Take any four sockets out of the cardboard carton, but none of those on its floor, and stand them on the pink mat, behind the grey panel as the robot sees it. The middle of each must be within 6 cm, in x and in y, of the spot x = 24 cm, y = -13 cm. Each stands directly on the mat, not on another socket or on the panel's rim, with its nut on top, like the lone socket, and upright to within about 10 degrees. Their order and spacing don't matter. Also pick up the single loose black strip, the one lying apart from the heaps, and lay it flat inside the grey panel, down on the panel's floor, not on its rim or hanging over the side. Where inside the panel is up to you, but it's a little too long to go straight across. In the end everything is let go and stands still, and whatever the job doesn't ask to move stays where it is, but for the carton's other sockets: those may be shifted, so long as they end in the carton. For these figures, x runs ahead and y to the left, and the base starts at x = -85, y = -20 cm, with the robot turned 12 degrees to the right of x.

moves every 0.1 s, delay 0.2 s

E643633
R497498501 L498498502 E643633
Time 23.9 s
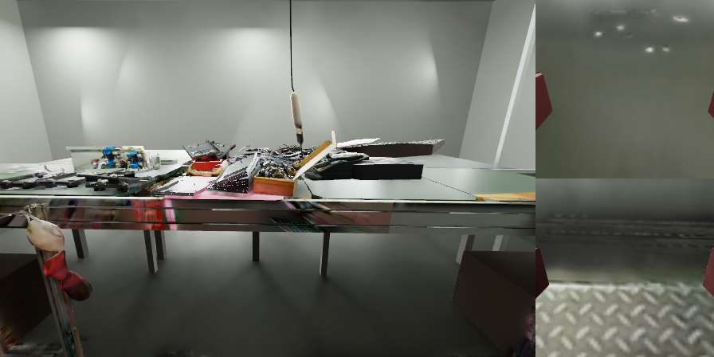C514 R602706387498571570600502501092e608663257 L398710376501568574600500498092e390665243 E504517

R497498501 L499498502 E601592
R498499501 E531528
R498498501
R498498501 L499498502
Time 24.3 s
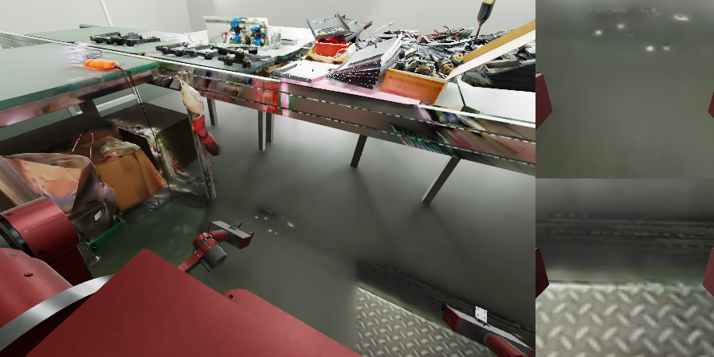C540 R657705316531571563589502455092e603662198 L471710401535568564588500452092e403664286 E528540

R499492501e500493501 L500492501e500493500
R500486501e500486501 L500486500e500486500
R500482500e500482500 L500482500e500482500
R499482500e500482500 L500482500e500482500
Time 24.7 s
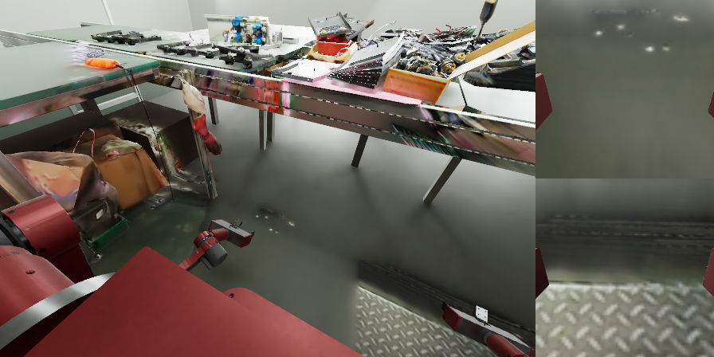C541 R658704315531571563589502454092e602661197 L472709401536568564588500452092e403663287 E528540

R499482500e500482500 L500482501e500482500
R500481500e500482500 L500481501e500482500
R500481500e500482500 L500481500e500482500
R499482501e500482500 L500482500e500482500
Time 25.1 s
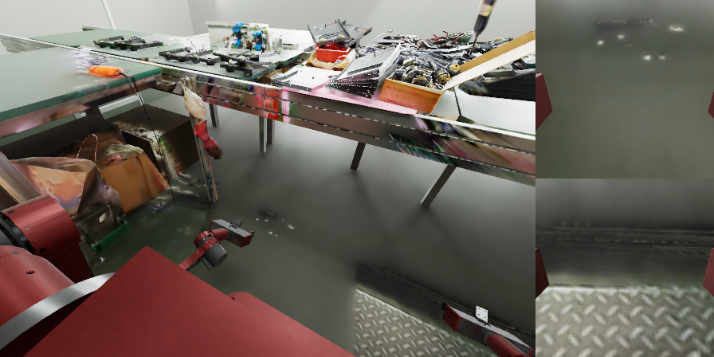C541 R661700314531571563588502453092e605657196 L477704401536568564587500451092e406659287 E528540

R499482500e500482500 L499482500e500482500
R500482500e500482500 L499482500e500482500
R500482500e500482500 L500482500e500482500
R500481500e500482500 L500482500e500482500
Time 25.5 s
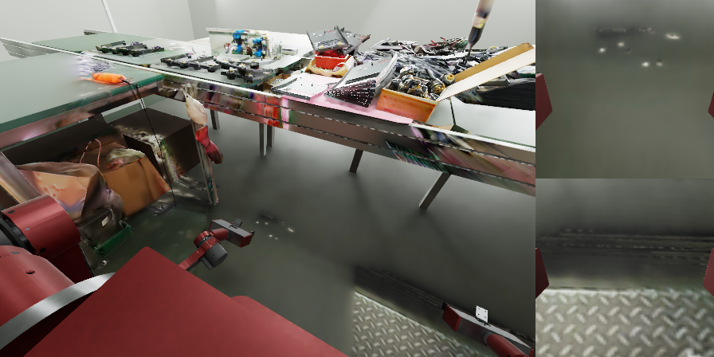C541 R663700313531571563589502454092e607657195 L477705399536568564587500451092e408659285 E528540

R500481500e500482500 L500482500e500482500
R499482500e500482500 L500482500e500482500
R499482500e500483500 L500482501e500482501
R500482500e500482500 L500482501e500482501
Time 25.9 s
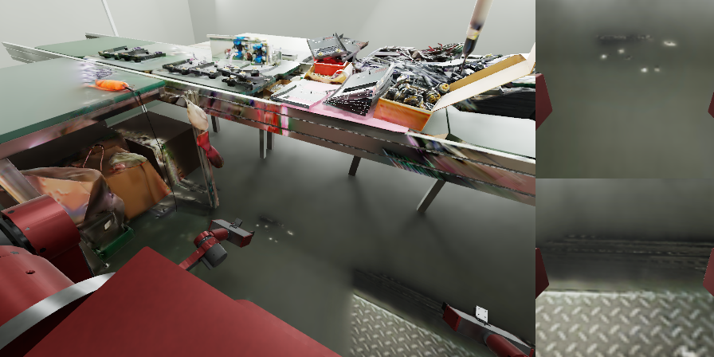C540 R661697316531571563589502454092e606654199 L476702402536568564588500452092e406656288 E528540

R500481500e500482501 L500482500e500482500
R499481501e500482501 L500482500e500482500
R499482501e500482500 L500482500e500482500
R500482500e500482500 L500482500e500482500
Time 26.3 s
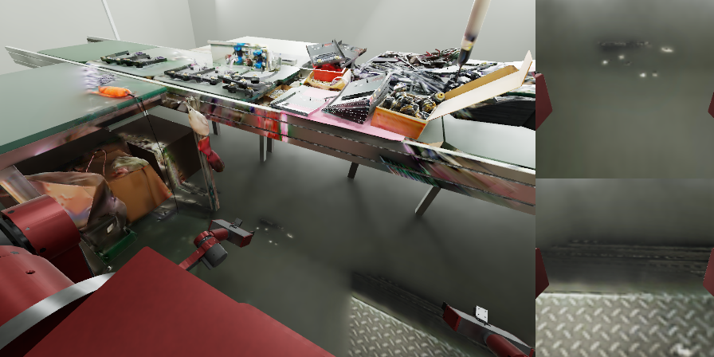C541 R661699318531571563589502454092e606656200 L476704404536568564588500452092e406658289 E528540

R500482500e500482500 L500482500e500482500
R500482500e500483500 L500482500e500482500
R499481500e499482500 L500482500e500482500
R499481500e499482500 L500482500e500482500
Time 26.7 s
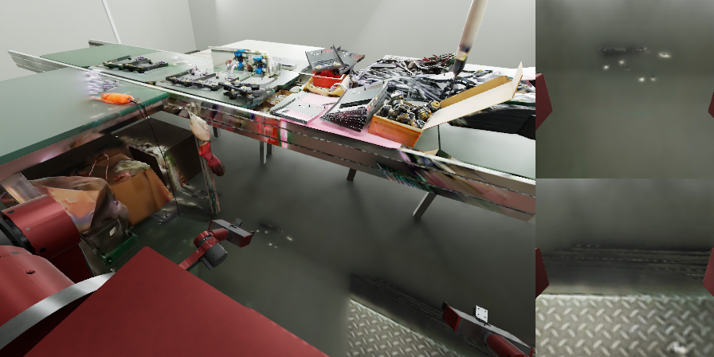C540 R662699315531571563589502454092e607656198 L477704401536568564588500452092e407658287 E528540

R500482500e500482500 L500482500e500482500
R500482500e500482500 L500482500e500482500
R500482500e500482500 L500482500e500482500
R499481500e500482500 L500482500e500482500
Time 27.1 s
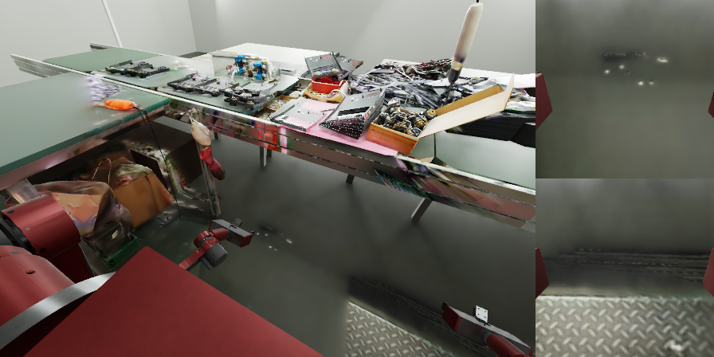C540 R662699316531571563589502454092e606655198 L477703402536568564587500452092e407658288 E528540

R499481500e500483500 L500482500e500483500
R500482500e500482500 L500482500e500482500
R500482500e500482500 L500482500e500482500
R500481500e500482500 L500482500e500482500
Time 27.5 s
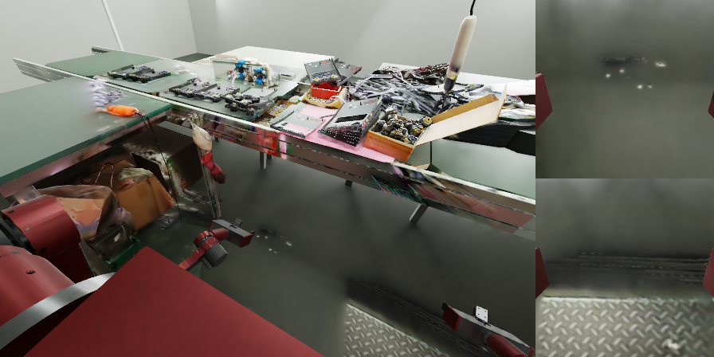C540 R659696313531571563588502453092e603653196 L474700400536568564587500451092e404655287 E528540

R499482500e500482500 L500482500e500482500
R499482501e500482500 L500482500e500482500
R500482500e500482500 L500482500e500482500
R500482500e500482500 L500482500e500482500
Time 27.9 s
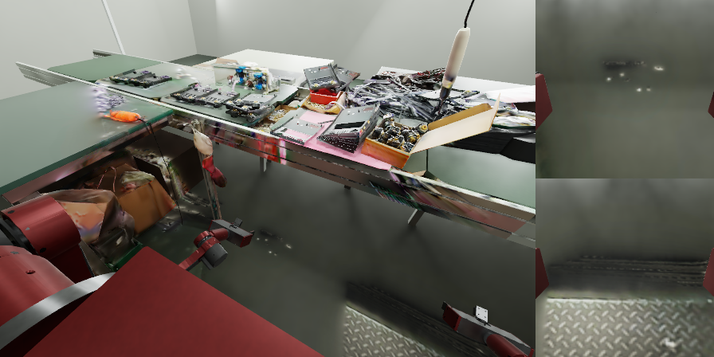C540 R657700311532571563588502452092e599658194 L473705400537568564587500450092e401660287 E528540

R500481500e500482500 L500482500e500482500
R499482500e500482500 L500483500e500482500
R499482500e500482500 L500482500e500482500
R500481500e500482500 L500482500e500482500
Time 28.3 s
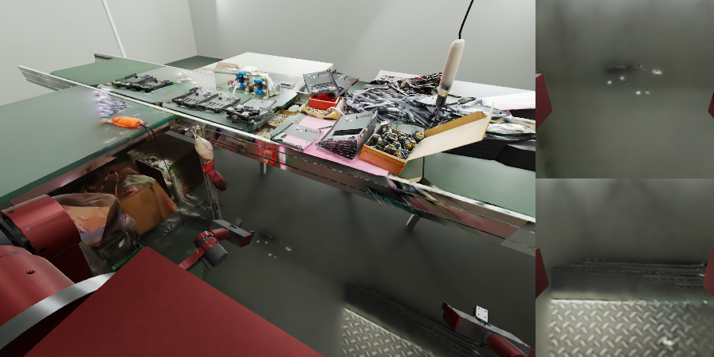C541 R661701313531571563589502454092e604658196 L476705400536568564587500451092e406660286 E528540

R500481500e500482501 L500482500e500482500
R500482500e500482500 L500482500e500482500
R500482500e500482500 L500482500e500482500
R499482500e500482500 L500482500e500482500
